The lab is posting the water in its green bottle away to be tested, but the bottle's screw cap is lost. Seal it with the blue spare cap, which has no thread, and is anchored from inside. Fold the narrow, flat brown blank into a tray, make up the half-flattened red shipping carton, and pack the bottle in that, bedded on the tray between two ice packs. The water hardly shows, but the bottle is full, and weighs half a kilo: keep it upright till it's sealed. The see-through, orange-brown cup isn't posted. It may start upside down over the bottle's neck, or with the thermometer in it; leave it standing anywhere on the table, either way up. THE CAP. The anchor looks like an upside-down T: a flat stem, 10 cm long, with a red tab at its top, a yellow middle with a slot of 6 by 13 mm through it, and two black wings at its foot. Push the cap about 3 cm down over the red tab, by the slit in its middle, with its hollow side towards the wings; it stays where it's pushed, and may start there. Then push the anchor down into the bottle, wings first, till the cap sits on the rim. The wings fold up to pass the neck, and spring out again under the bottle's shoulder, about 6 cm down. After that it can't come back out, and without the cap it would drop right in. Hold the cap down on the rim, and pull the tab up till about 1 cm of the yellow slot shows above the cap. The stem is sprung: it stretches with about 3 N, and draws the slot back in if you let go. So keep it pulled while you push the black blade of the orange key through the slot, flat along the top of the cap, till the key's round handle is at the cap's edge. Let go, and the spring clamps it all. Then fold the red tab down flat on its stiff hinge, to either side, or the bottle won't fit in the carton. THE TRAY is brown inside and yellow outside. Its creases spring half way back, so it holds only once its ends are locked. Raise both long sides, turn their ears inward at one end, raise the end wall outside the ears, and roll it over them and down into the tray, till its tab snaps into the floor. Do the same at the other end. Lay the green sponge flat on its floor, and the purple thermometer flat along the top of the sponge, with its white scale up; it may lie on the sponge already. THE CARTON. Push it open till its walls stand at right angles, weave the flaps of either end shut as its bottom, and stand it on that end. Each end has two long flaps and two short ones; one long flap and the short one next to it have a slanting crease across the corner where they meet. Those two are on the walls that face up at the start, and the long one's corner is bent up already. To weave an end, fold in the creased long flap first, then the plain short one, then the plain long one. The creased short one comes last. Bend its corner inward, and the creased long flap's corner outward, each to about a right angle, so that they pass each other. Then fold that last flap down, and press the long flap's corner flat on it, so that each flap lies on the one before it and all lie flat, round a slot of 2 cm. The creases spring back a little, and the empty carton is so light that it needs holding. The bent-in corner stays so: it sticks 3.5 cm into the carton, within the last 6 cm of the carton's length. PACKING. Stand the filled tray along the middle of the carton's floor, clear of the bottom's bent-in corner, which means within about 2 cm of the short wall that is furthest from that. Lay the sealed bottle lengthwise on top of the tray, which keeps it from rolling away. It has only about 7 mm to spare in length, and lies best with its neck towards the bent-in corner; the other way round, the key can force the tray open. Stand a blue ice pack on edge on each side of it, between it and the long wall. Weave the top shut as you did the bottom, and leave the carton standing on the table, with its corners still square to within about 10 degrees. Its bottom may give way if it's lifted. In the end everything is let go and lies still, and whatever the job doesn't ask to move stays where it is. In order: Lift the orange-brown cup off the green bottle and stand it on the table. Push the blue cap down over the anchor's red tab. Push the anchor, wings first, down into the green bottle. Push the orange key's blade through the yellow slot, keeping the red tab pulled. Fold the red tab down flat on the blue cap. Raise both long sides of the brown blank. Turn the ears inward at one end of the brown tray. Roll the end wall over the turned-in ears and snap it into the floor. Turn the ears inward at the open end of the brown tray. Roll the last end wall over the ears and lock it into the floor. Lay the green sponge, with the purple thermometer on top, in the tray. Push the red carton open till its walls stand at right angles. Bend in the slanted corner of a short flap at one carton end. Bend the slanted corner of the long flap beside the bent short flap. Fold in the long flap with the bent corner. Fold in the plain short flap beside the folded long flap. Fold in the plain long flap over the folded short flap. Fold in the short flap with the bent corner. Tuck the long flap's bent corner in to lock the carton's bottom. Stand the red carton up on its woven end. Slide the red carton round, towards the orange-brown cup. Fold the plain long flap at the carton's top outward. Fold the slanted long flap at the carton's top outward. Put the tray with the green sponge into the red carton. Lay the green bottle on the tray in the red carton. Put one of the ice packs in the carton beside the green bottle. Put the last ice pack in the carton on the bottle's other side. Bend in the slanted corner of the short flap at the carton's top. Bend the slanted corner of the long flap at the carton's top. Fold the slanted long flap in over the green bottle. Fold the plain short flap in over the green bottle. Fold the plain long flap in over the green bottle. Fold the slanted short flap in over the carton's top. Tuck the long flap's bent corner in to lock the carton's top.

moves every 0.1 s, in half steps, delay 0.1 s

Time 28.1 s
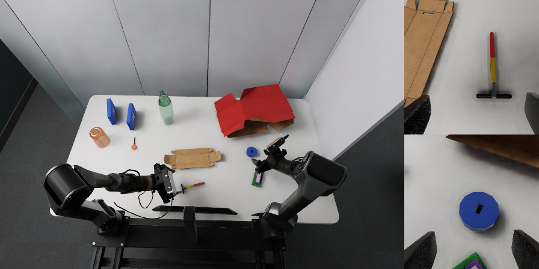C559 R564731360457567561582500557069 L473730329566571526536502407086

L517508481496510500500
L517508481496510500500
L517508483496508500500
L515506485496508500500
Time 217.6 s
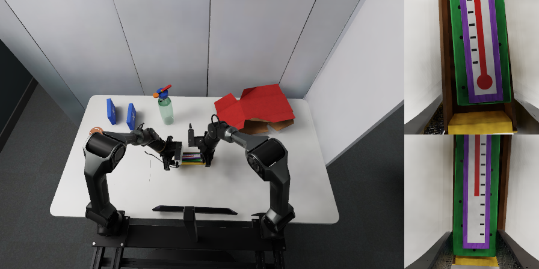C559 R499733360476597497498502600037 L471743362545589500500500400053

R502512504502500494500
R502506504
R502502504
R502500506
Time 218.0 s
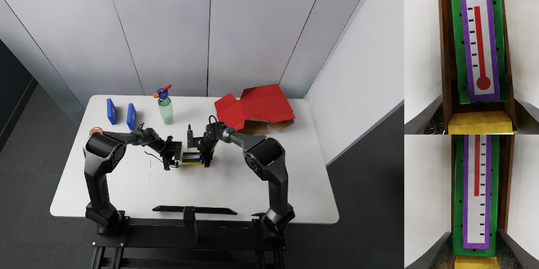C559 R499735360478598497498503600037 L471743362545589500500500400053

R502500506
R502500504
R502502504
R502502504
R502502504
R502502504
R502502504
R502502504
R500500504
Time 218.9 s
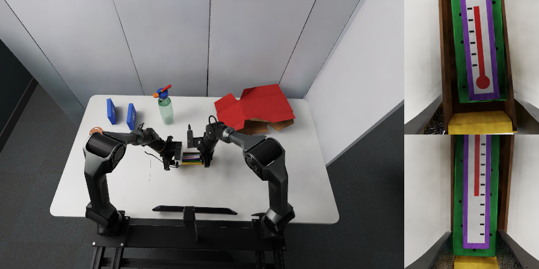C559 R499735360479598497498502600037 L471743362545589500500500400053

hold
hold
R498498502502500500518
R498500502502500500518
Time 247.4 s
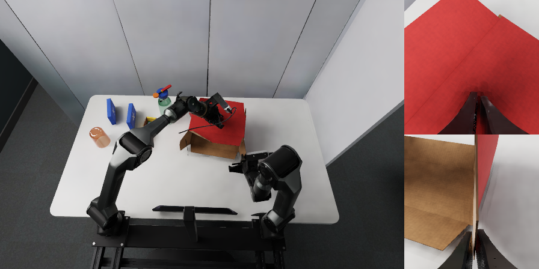C559 R545728359490549587599500512002 L521706395562575524551485415000

R510500502502502494499 L491538488492502506500
R510500502502502494499 L491538488492502508500
R510500502502502494499 L491538488490502508500
R510500502502502494499 L491538488490502508500
R510500502502502494499 L491536488492502506500
R510500502 L491536488492502506500
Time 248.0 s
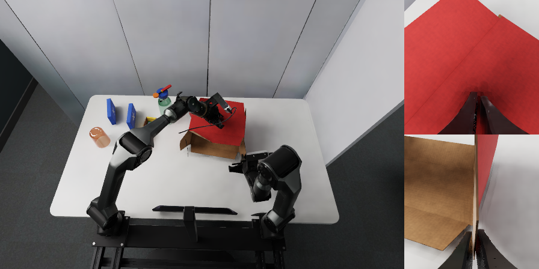C559 R545728359490549587599500511002 L521706395562575524551485415000

R510500502 L492538490492502508500
R510500502 L491538488492502508500
R510500502502502496529 L491538488492502506500
R510500502502502496529 L492538490492502506500
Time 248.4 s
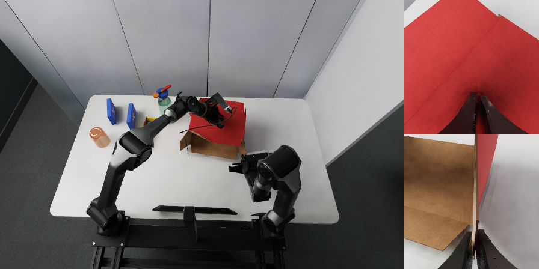C559 R545728359491548587599499511007 L521707395562575523551485415000

R506500502500500498519 L492534490492502506500
L492534490492502506500
R494502498 L492534490492502506500
R492502498 L492534490492502506500
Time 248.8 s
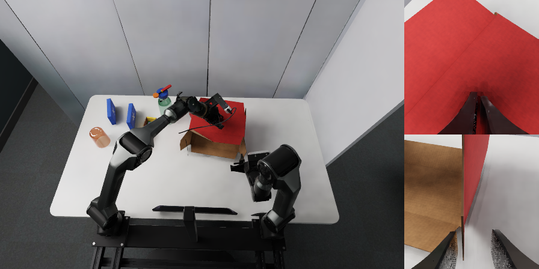C559 R548727360494548588600497508030 L521707395562575523550484415000

R492502498 L492534490492502506500
R487490479486496503500 L494534492494502506500
R482480463476496505500 L496532492494502506500
R482482451468496506500 L496534494494502506500
R484496463474496503500 L494534492494502506500
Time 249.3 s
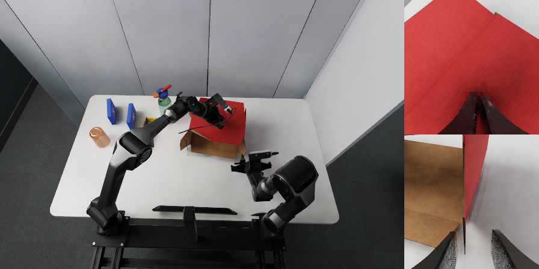C559 R548724357494552585600499508030 L521707395562575523550484415000

R483496471478494503500 L494534494494502506500
R481490475482494505500 L494534494494502506500
R479486477484492505500 L494534494494502506500
R481488479484494505500 L494534492494502506500
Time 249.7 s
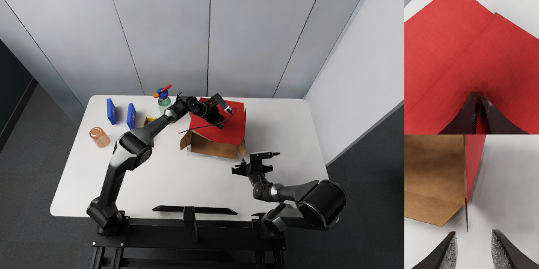C559 R548723351494562578600501507030 L521707395562575523550484415000

R479488481486494505500 L494534494494502506500
R477486483488492505500 L494532494494502506500
R479486485490492504500 L494532494494502506500
R477486487490492504500 L494532494494502506500
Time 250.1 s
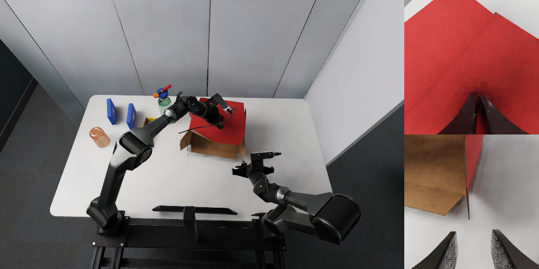C559 R548722348494568573600502506030 L521707395562575523550484415000

R478488491494492504500 L494532494494502506500
R478490497498492504500 L494530494494502506500
R478490501500492504500 L494530496494502506500
R478488503502492506500 L494530496494500506500
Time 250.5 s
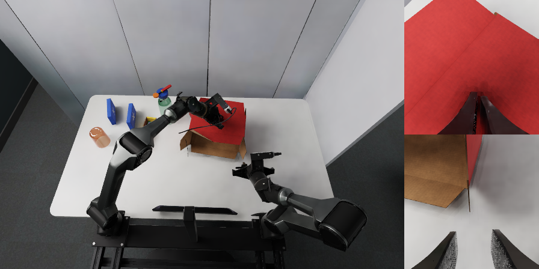C559 R548722346494571570600502506030 L521707395562575523550484415000

R478488503502492506500 L494530494494500506500
R478490503502492506500 L494530494496500506500
R480490503502492504500 L494530496494500506500
R480490503502494506500 L494532494494502506500
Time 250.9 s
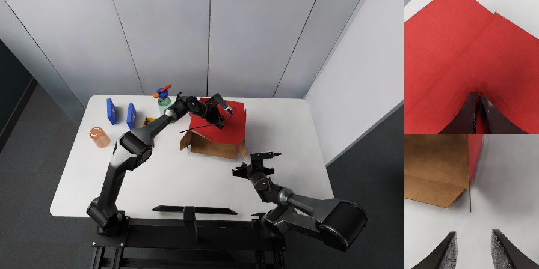C559 R548721346494571570600502506030 L521707395562575523550484415000

R480490503502494506500 L494532492494502506500
R480490505502494506500 L494530494494500504500
R480490505502494506500 L494532496494500506500
R480490505502494506500 L494532494494500506500
R480490503502492504500 L494532494494502506500
R480490503502492504500 L494532494494502506500
R450486508504492510470 L492532494494502506500
R421480516507490516470 L494532494494500506500
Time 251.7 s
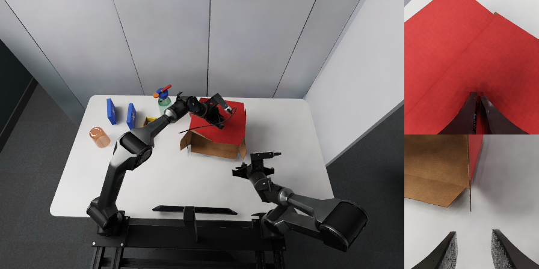C559 R547721346493571570600503507023 L521707395562575523550484415000

R401476521507490522485 L494532494494500506500
R417478518507490516500 L494532494494500506500
R419478518507494516500 L494532494494502506500
R413476520509498516500 L494532494494502506500
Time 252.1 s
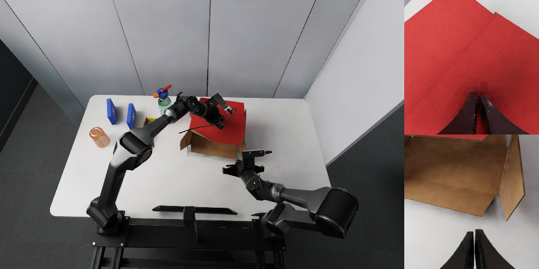C559 R535719348486569571599511509000 L521707395562575523550484415000

R403474525511500519500 L494532494494502506500
R419478520509500516500 L494532494494500506500
R419476520509496514500 L494530496494500506500
R413476520509490512500 L494530496496500506500
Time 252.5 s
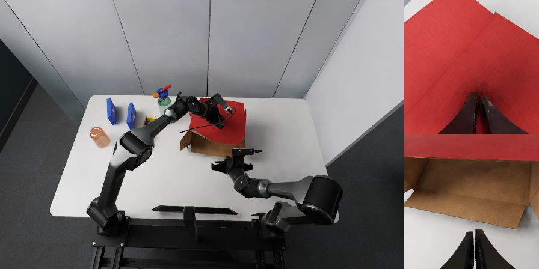C559 R524717351482565574598518507000 L521707395562575522550484415000

R401474521509490512500 L494528496496500504500
R421478516506490510500 L494528496496500504500
R421476516506490508500 L494530494494502506500
R415476516506488508500 L492532494494500506500
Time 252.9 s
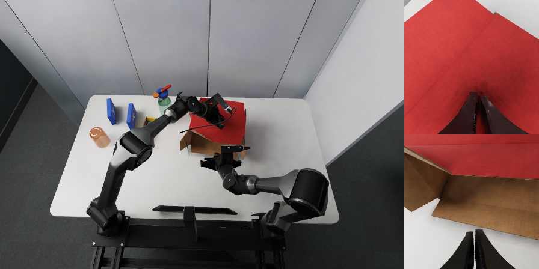C559 R512714354478562576597523510000 L521707395562575522550484415000

R403474519506486510500 L494530494494500506500
R425480514504488508500 L494530494496500504500
R423480514504488508500 L494530494494502506500
R413478514506488510500 L494530494494502506500
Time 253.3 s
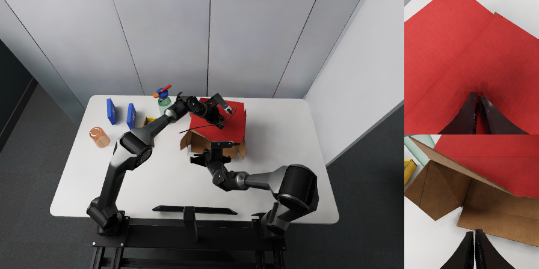C559 R501712358474559576596526513000 L521707395562575522550484415000

R399474515506486510500 L492530494494500506500
R418478510506488508500 L494530496496500504500
R418476510506488510500 L494530496496500504500
R414476512506488510500 L492530494494500506500
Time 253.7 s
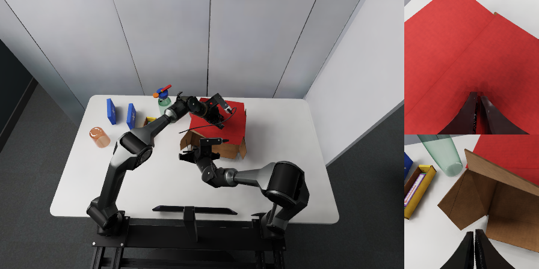C559 R489710360469556577594530516000 L521707395562575522550484415000

R403472517507488512500 L492530494494500506500
R420476510506490510500 L494530494494500506500
R443484531506496508500 L494530494494500506500
R459490554506502506500 L494530494494500504500
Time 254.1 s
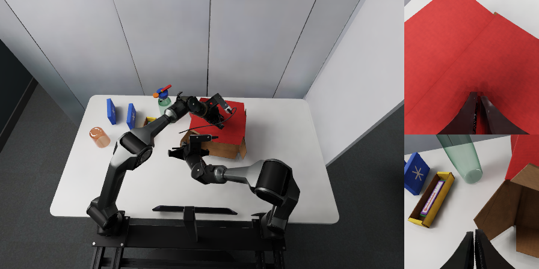C559 R478707363465553577592534519000 L521707395562575522550484415000

R471500557504506504500 L494530494494500504500
R485508553502506502500 L494530494494500504500
R489518531500500498500 L494530494494500506500
R491522516500498496500 L494530494494500506500
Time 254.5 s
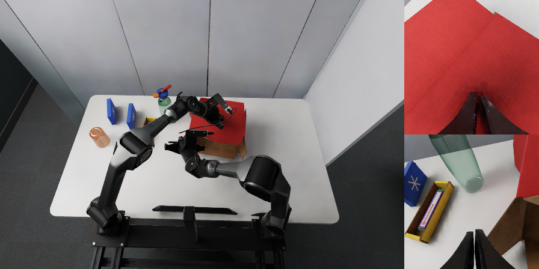C559 R476709371468552579593535514000 L521707395562575522550484415000

R490522504500494496500 L494530494494500506500
R494528500500492494500 L494530494494500504500
R504532494502488494500 L494530494494500504500
R513538487502486494500 L494530494494500506500
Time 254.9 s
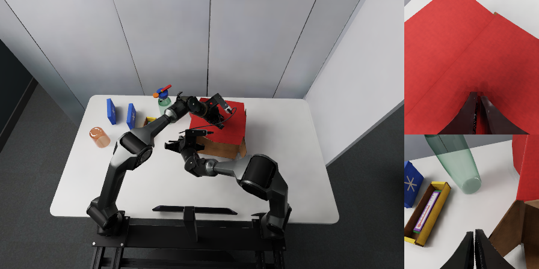C559 R475711373469552580593533515000 L521707395562575522550484415000

R521542483498488492500 L494530494494500506500
R523540483496492492500 L492530494494502506500
R515526487496492494500 L494530494494500504500
R513520489496494494500 L494530494496500504500
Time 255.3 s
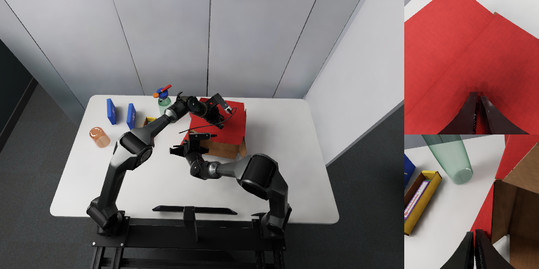C559 R480717370469554578594529518000 L521707395562575522550484415000

R514520497496496496500 L494530494496500506500
R512520503496498496500 L492532494494500506500
R504512504 L492530494494500506500
R496508502 L494530494494500506500
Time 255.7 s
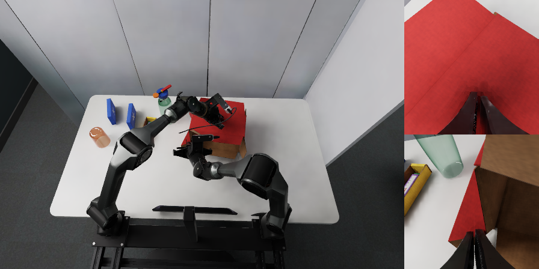C559 R484720370471556578595527516000 L521707395562575522550484415000

R487502485500490500500 L492530494494500506500
R483496471500486500500 L494530494494500504500
R480494465500486500500 L494530494494500504500
R476484465500486502500 L494530494494500506500
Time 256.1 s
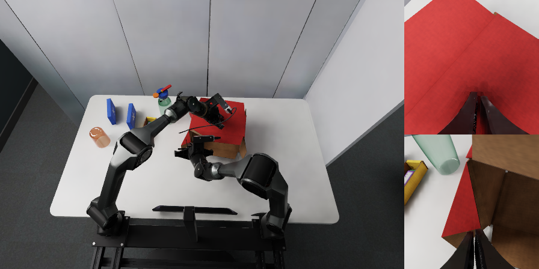C559 R485721369471557577595526516000 L521707395562575522550484415000

R474480469502486504500 L494530494494500506500
R479482475502488502500 L492530494494502506500
R481486475500488502500 L494530494494500504500
R479484477502488502500 L494530494496500504500
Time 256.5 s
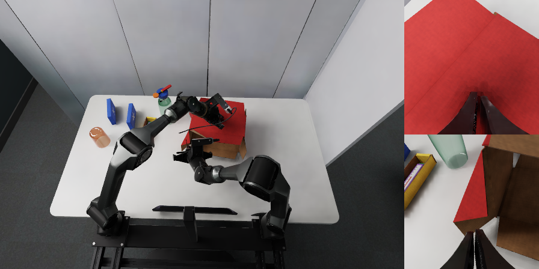C559 R483720365468557576594526520000 L521707395562575522550484415000

R481484477500488504500 L494530494496500506500
R481486479500490504500 L492530494494500506500
R483488485500492502500 L492530494494500506500
R483490489500492502500 L494530494494502506500
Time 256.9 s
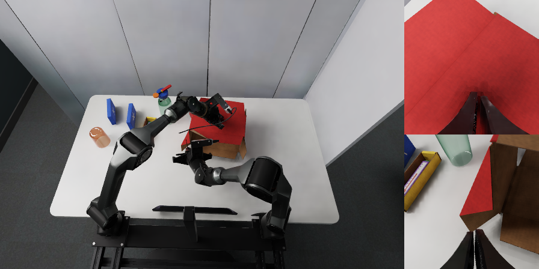C559 R482719363467557575594526522000 L521707395562575522550484415000

R486490493500492502500 L494530494494500504500
R486488493500492504500 L494530494494500504500
R486488493500492504500 L494530496496500506500
R484490493500492504500 L492530494494500506500
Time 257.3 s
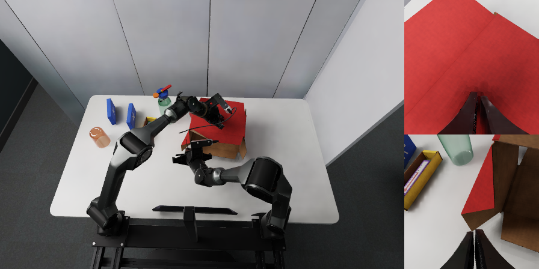C559 R482719362466557575594526523000 L521707395562575522550484415000

R484490493500492502500 L492530494494500506500
R484490491500492502500 L494530494494500506500
R484490491500492502500 L494530494494500506500
R484490493500492504500 L494530494494500504500
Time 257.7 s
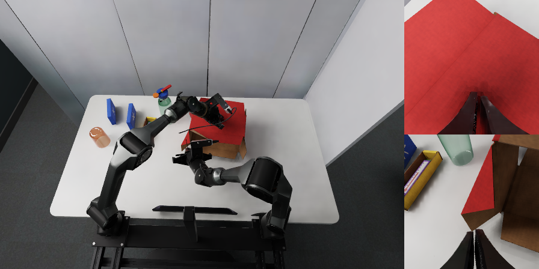C559 R482719362466557575594525523000 L521707395562575522550484415000

R484490493500494504500 L494530494494500504500
R486490493500494504500 L494530494494500504500
R486490493500492504500 L492530494494500506500
R488452499511500515500 L492532494494500506500
R490414504519506527500 L494530494494500506500
R494392510524512537500 L494530494494502506500
R499392512522516541500 L492530494494500506500
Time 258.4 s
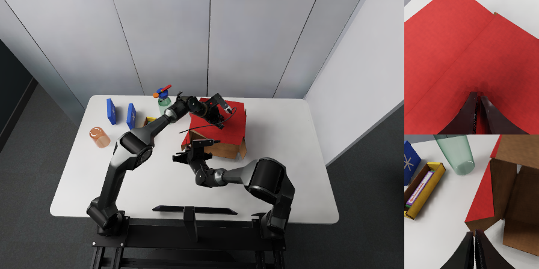C559 R483713363466550579593531520000 L521707395562575522550484415000

R501420514508516542500 L494530494496500504500
R499444516498514542500 L494530496496500504500
R497466518488512543500 L492530494494500506500
R497474520484512543500 L492530494494500506500
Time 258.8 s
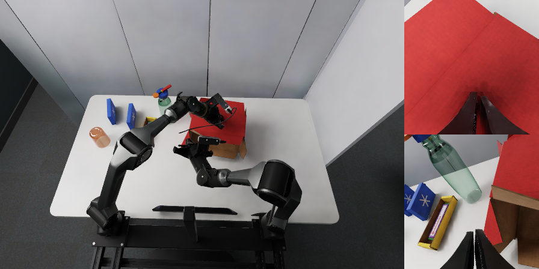C559 R484703365466540585586550511000 L521707395562575522550484415000

R493476522482512543500 L492530494494500506500
R491476522480512543500 L492530494494500506500
R493474526484512543500 L492530494494500506500
R497476528486516545500 L494530494494500504500
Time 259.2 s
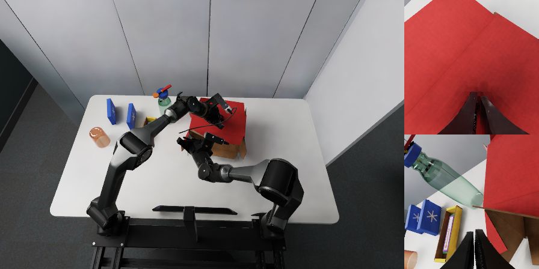C559 R486701370467542585574567496000 L521707395562575522550484415000

R502472534496520542500 L494530494494500504500
R502468538504524538500 L494530494494500506500
R506472542514528531500 L492530494494500506500
R512476549519532527500 L492530494494500506500
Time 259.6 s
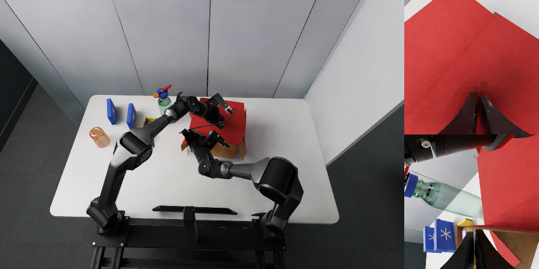C559 R488699374471539588556581483000 L521707395562575522550484415000

R519482551523534527500 L494530494494500504500
R518484549523534527500 L494530494494500504500
R495482512513510513500 L492530494494500506500
R473480477502484498500 L492530494494500506500
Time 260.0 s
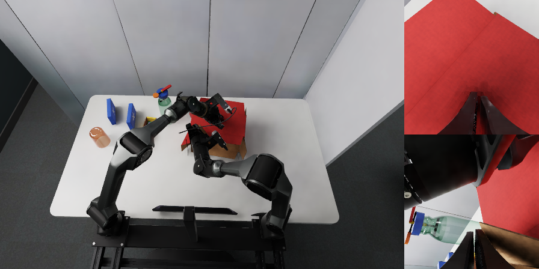C559 R492699381485527595542589481000 L521707395562575522550484415000

R455480448493466486500 L492530494494500506500
R447480431489456483500 L494530494494500506500
R476484425491462486500 L494530494494500506500
R510490425494472490500 L494530494494500504500
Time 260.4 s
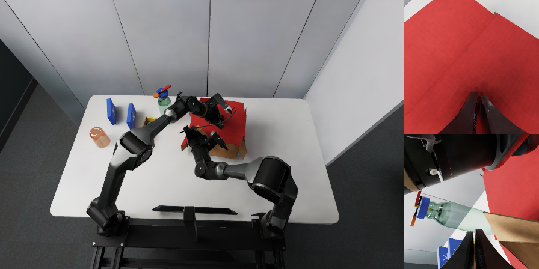C559 R489696375476531592549586484000 L521707395562575522550484415000

R523494441498482494500 L494530496496500504500
R540492460500490496500 L492530496496500504500
R553490471500496498500 L492530494494500506500
R565488477 L492532494494500506500
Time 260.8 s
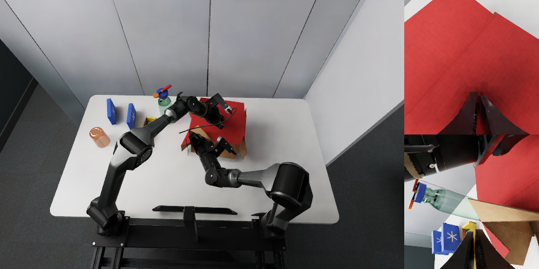C559 R496696366471534589553583485000 L521707395562575522550484415000

R571488479500498500500 L492530494494500506500
R575490482498498498500 L492530494494500506500
R571488482 L492530494494500506500
R569490483498496496500 L494530494494500506500
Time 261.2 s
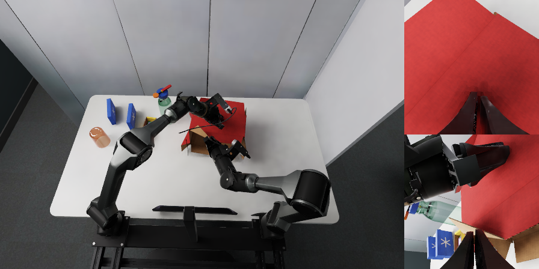C559 R510695363474536590553583482000 L521707395562575522550484415000

R571492482496496496500 L494530494494500504500
R567492485496494494500 L494530494494500504500
R552512505492500492500 L494530494494500506500
R535530524489504489500 L492530494494500506500
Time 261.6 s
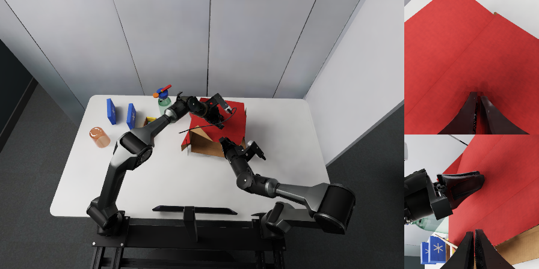C559 R524694361477538589554581479000 L521707395562575522550484415000

R513546523485502485500 L492530494494500506500
R495558516485498481500 L494530494494500504500
R482562505485492481500 L494530494494500504500
R482566497483490481500 L492530494494500506500
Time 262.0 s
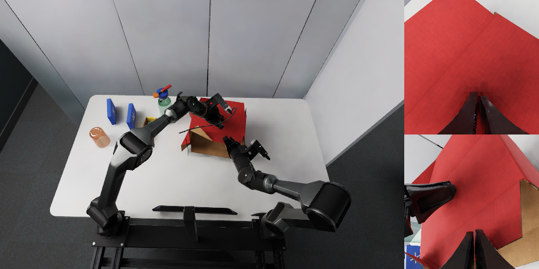C559 R529703364485548587560574470000 L521707395562575522550484415000

R486566503483494483500 L492532492494500506500
R487568511483496483500 L492530494494500506500
R489562525485500485500 L494530494494500506500
R494554536487504489500 L492530494494500506500
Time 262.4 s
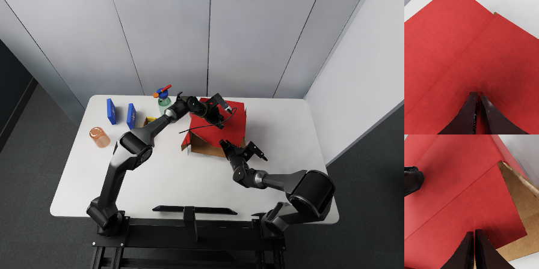C559 R529713365491557582567565463000 L521707395562575522550484415000

R494540544492506492500 L492530494494500504500
R496530546494506496500 L494530494494500504500
R489518515496496498500 L494530494494500506500
R483508487496488498500 L494530492494500506500
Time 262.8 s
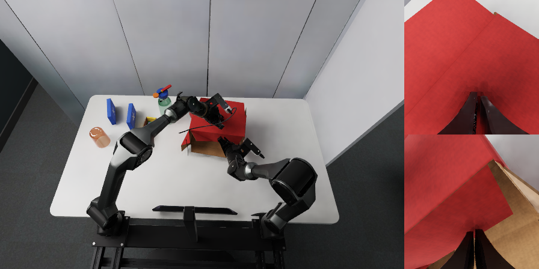C559 R530720371498561579568559456000 L521707395562575522550484415000

R480504469498484500500 L492530494494500506500
R480500465498484500500 L494530494494500504500
R476498469498484502500 L494530494494500504500
R477494477500486502500 L492530494494500506500
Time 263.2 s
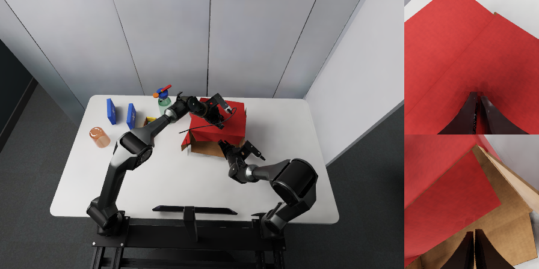C559 R530722367497562578570557457000 L521707395562575522550484415000

R479496479500486502500 L492530494494500506500
R481496479500486500500 L492530494494500506500
R481496479500488502500 L494530494494500506500
R479494481500486502500 L494530494494500506500
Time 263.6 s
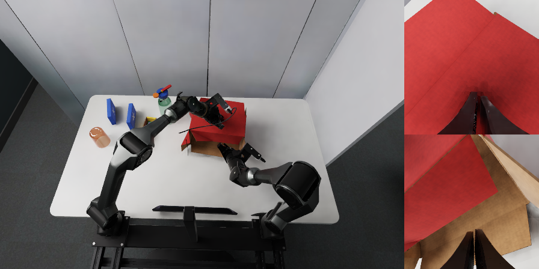C559 R529722364494563578572557459000 L521707395562575522550484415000

R483494487500490502500 L494530494494500504500
R484494493500492502500 L494528496494500504500
R484496495500492502500 L494528496496500504500
R486496497500492502500 L492530494494500506500
